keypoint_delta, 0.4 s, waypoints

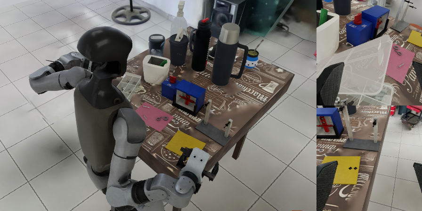R 139 708 477, 49 27 83, 85 6 -52, 82. L -180 706 903, 95 30 -9, -5 -15 -99, 79. Camera 864, 0 71 70, 100 0 0

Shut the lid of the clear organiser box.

R500500500500500500500500500 L487590461467555479495528486
